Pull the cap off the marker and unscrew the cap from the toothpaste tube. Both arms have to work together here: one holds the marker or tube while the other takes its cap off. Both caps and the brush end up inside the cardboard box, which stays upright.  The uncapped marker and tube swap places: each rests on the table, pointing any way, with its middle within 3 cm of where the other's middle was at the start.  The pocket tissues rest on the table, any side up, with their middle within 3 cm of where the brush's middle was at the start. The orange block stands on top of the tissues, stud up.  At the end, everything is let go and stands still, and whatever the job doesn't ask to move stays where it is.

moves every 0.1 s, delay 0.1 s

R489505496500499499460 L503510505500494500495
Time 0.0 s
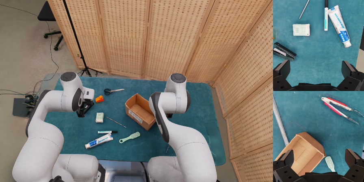C558 R554737365502600501502501400085e553654245 L427740364499600499502499400085e429654246

R479510491501498499460 L506520509500487500495
R459520483501496497460 L510534515500475500500
R442530474502494496469 L514546518500466500500
R431538468503492494478 L514552518500459499500
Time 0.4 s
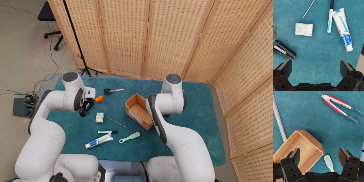C558 R548739363504600501505500400060e553654245 L429744367499600500515500401080e430653250

R427542464504490493486 L513552517500456499500
R429544464504489493495 L511550516500454499500
R431544465504489492500 L510547515500453499500
R434546467504489492500 L510545514500452499500
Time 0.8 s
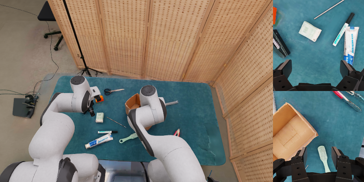C558 R525750355512599504517502402042e554655243 L433757372499600500554500416080e433649261

R434549468503489492500 L510545514500452499500
R434553470501489492500 L510546513500453499500
R434557471500490492500 L509548512500453499500
R438561474499491493500 L509552511500454499500
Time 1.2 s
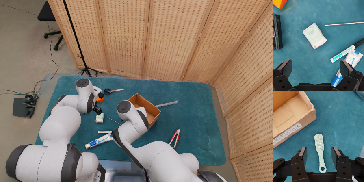C558 R506762347520597511531504405042e552653248 L435769376499600500586501449080e435647273

R441563477498492493500 L508555510500455499500
R457558485497494495500 L507552507500462499500
R470553493496497497500 L505549505500469499500
R483537499496500499500 L502534502500480500500
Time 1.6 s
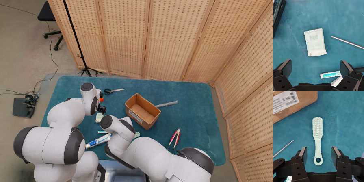C558 R491778340527595515540503408042e544649262 L438783378500600500599500488080e435646287

R490523501496501500500 L500521501500488500500
R493512501497501501500 L500510500500494501500
R494506501 L499504501501497501500
R496503501
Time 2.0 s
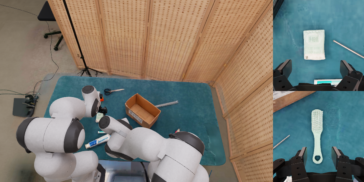C558 R489785340527596511540500408042e540647273 L438789379501600499600499501080e433647295

R497503501
R498503500
R499503500 L500502499
R500502500 L500502499
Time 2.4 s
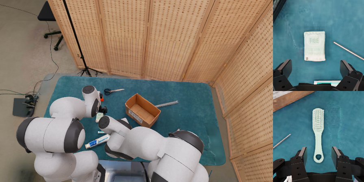C558 R488785340527596512540500409042e539647274 L438789379500600500600500502080e433647295

L500502498
L499501498
hold
hold
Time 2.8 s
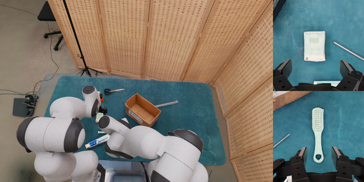C558 R488785340526596511540500408042e539647275 L438790379500600500600500502080e433647295

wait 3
R498512499 L498511501
R495525498 L496522503
R499544499 L496537503
R503559499 L498549502
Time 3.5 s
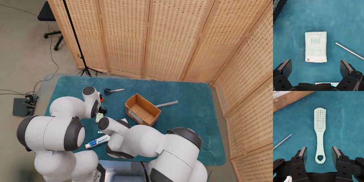C558 R488788341527595515541502409042e538648280 L437792379499600501600501501080e432648298

R506560499496501501500 L500550502
R506556496494502502500 L501546502498498498500
R503544496493503502500 L500536503498498498500
R501533499495503501500 L500527506
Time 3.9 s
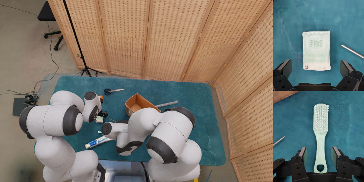C558 R491803341527595516542503409042e537650301 L437805378499600501600501501080e427651310

R500523502497502501500 L501519508
R500516502 L501514509
R500510501 L501509508
R500506500 L500506507
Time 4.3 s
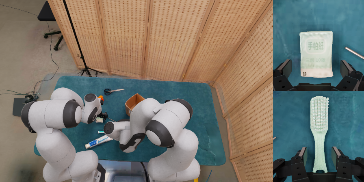C558 R491809342526596512540501408042e538654313 L437810378501600500600499502080e425654317

R500503500 L499504507
R500502500 L499503506
R501502501 L499502506
R502502501 L499502506
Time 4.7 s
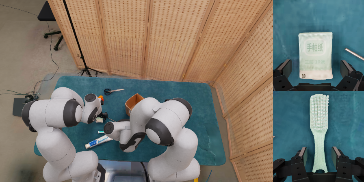C558 R491810341526596512540500408042e538655314 L437811378501600500600499502080e425655318

R502502501 L500502505
L500502503
L500501501
hold
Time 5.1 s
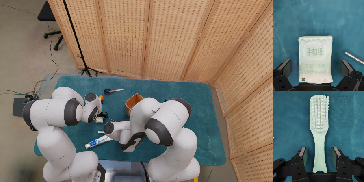C558 R491810342526596512540500408042e537655315 L437811380500600500600500502080e425655319

hold
hold
hold
hold
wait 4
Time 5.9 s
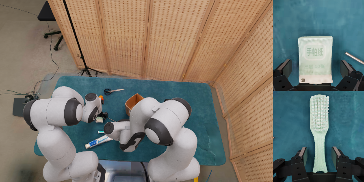C558 R491811342526596512540500408042e537655315 L437812380500600500600500502080e425655320

hold
hold
R500499500500500500460 L499499500500500500460
R500499500500500500460 L500499500500500500460
R500499500500500500461 L500499500500500500460
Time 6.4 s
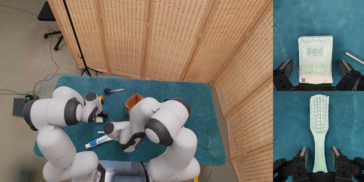C558 R491811342526596512540500408034e537655315 L437812380500600500600500502072e425655320

R500499500500500500470 L500499500500500500460
R500499500500500500479 L500499500500500500460
R500500500500500500480 L500499500500500500460
R500500500500500500480 L500501499500500500460
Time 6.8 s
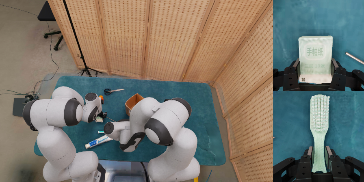C558 R491811342526596512540500408020e537655315 L437811380500600500600500502046e425655319

R500500500500500500480 L501501499500500500460
L501501499500500500460
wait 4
R500486500
R500473500
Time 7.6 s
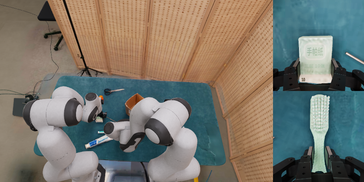C558 R491811342526596512540500408020e537654313 L437811380500600500600500502046e425655319

R500447501503506502490
R504426505508510503490
R510411515512515504490e511479342 L500486500
R516401525516519505490e519490341 L500470500
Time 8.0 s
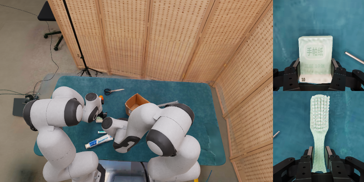C558 R487800341523597506531498405020e538651300 L437811380500600499600500502046e425655318

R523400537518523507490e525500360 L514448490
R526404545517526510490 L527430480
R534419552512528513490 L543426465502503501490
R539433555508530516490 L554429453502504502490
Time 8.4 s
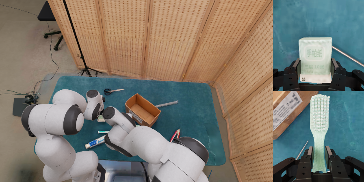C558 R490774352518597515505514401020e541648268 L444801378502600498600498505042e430651307

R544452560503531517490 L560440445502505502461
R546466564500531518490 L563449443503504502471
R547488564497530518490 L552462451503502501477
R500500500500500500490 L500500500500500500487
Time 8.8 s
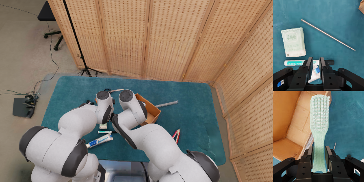C558 R504758371508598518470519407020e544649261 L463784364500600498600500501009e439647281

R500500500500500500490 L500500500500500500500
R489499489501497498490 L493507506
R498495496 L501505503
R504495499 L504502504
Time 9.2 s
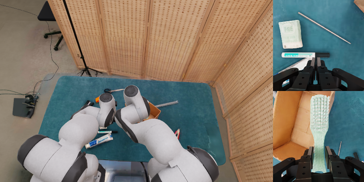C558 R505758373506598517466518408020e543648263 L464782361498600498600502502001e440647273

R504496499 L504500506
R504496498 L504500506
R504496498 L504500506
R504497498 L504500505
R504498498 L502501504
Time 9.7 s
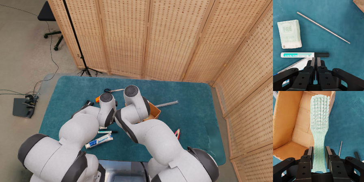C558 R505758374506598517466519408020e543649263 L465783361499600498600501501001e440647274

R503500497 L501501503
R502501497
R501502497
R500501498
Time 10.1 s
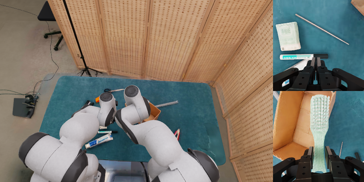C558 R506757374507598518465519408020e543649262 L465783362500600498600500500001e440647275

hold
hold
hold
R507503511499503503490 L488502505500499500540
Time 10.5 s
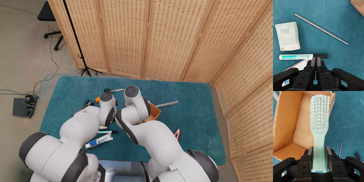C558 R506757373507598518465519408020e543649262 L465783362500600498600500500001e440647275

R515506522499506505490 L477505510501498500540
R528517538498513511490 L460517518501496500540
R535528552496519516490 L447529522501494499540
R532544552495521518490 L449542519500494500540
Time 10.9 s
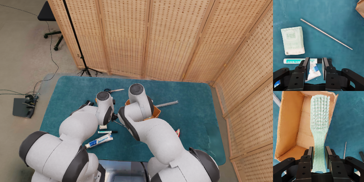C558 R511758378503598517456517412020e544648265 L460784366501600500600499503027e440647279

R526555548494520517490 L457551514499494499540
R512561536494514513490 L475552507498496499540
R501563527495509510490 L489550502498496499531
R494560520497504507490 L498543500498497500522
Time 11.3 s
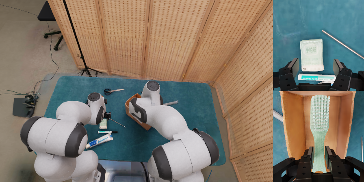C558 R522771387492599513436505423020e546646282 L447796371501600501600499508063e435647295

R492558516499501505490 L502536500499497500513
R493550514 L503529501
R495543513 L502524502
R496534512 L502520502
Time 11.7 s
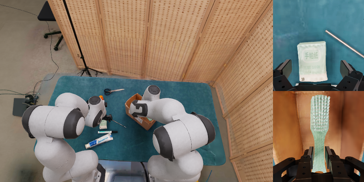C558 R521786389488599512433501426020e547648298 L447806371502600500600498509080e430651309

R497528512 L502517501
R497522512 L503515501
R498518512 L502513500
R498514512 L502509500
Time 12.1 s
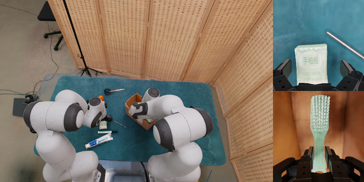C558 R521793389487599511433500426020e548650305 L447810371502600500600498509080e428653315

R497510511 L501506500
R497508511 L501504500
R497507511 L501502500
R497506511
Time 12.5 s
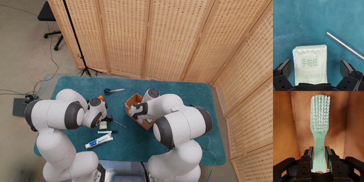C558 R521794389487599511433500425020e549650307 L447812371502600500600498510080e427654317

R497506511
R498506509
R498506506
R499504503
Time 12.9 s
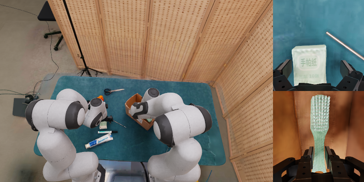C558 R520795391487598512435501424020e549651309 L447812371501600500599499510080e428654317

hold
hold
R500497499
R500497499
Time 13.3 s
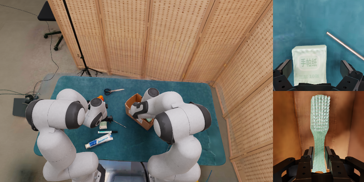C558 R520796392487598512434500425020e549652312 L447812371501600500599499511080e428654317

R500497498
R500497498
R500497498
R500497498
R500497498
R500498498
R500499497
R501500497
R501500497
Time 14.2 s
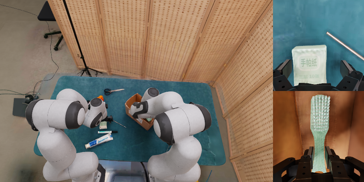C558 R520796392487598512434501425020e549652311 L447812371501600500599499511080e428654317

R501500497
R501500497
R501500498
hold
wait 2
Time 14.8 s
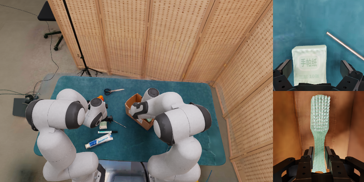C558 R520796392487598512434501425019e549652311 L447812371501600500599499511080e428654317

hold
R500500500499500500514 L500500500500500500460
R500500500500500500512 L500500500500500500460
R500500500500500500512 L500500500500500500460
R500500501500500500505 L500500500500500500460
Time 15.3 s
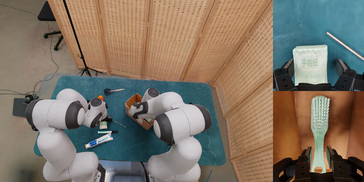C558 R520796391487598512434501424029e549651310 L447812371501600500599499511063e428654317

L500500500500500500460
L500500500500500500460
L500501500500500500460
L500501500500500500460
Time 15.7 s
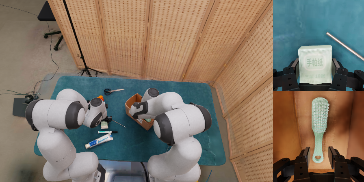C558 R520796391487598512434501425031e549651310 L447812371501600500599499511049e428654317

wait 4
R500487500 L500487500
R500474501 L500473499
R499455501 L516456492500501500490
R499440502 L528442482499503502490
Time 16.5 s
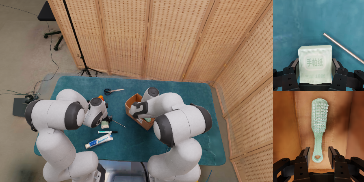C558 R520793391488599511435500424031e549650307 L449810372503600500599497512049e429653314

R498437501501506506500 L546442469500506503490
R499441500501512512500 L558448458500507504490
R500452497500519520500 L567462451501507504490
R503462495498523526500 L570474448501507504490
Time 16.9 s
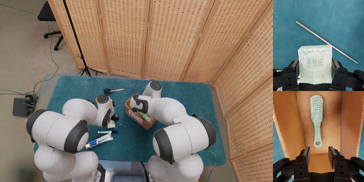C558 R520776392482598512428496431031e547647293 L465797366504600499600496508049e438648297

R507470492496525529500 L567488451501505504490
R510475490495525529500 L564499454500503503490
R511481488496521524500 L553510462
R510484487497517520500 L545517470499501501490
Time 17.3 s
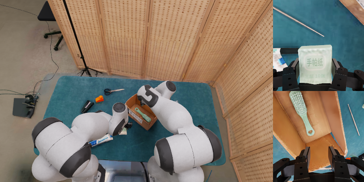C558 R521767391460590516416471454031e548646284 L487793353501600501600499501049e443647287

R506490489499510513500 L534524481
R503494492500504507500 L525531487
R500497495502501503500 L516532493497498498490
R499499497502500502500 L510532495495497498490
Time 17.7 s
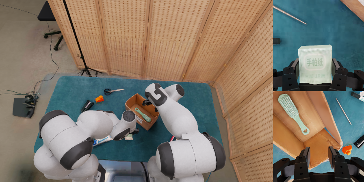C558 R524763388451585518416459465031e549646279 L496799346498600504600502498049e444649295

R499500498 L506529498495497498490
R499500498 L504525499496498499490
L504520498
L504516499
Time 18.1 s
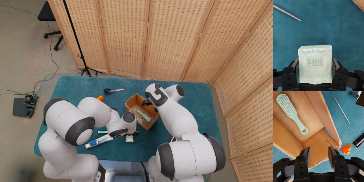C558 R523763388450584519416458465031e549646279 L497807345500600500600500499049e442652311

L504512500
L503509501
L502505501
L502502502
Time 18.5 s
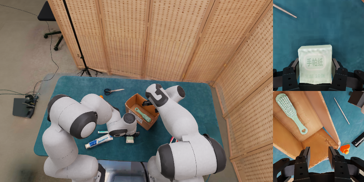C558 R523763388449584519417458464031e550646278 L498811345500600499600500499049e443655317

L501500502
L501499502
L500499502
L500499502
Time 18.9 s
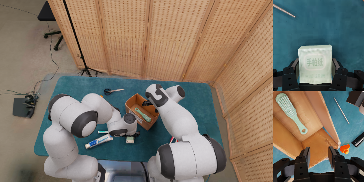C558 R523763388449584519417458464031e550646278 L498812345501600498600499499049e443656318

L500499502
hold
hold
hold
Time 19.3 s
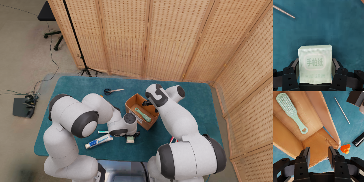C558 R523763388449584520417458464031e550646278 L498812345500600499600500500049e443656318

hold
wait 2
L499499500501500500521
L499498500501500500521
L499498500501500500521
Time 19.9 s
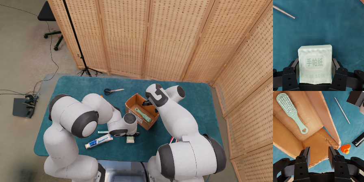C558 R523763388450584520417458464031e550646278 L498812345500600499600500500052e443656318

L499497500500500500515
L499485500500500500506
L499473499
L489458509500505501500
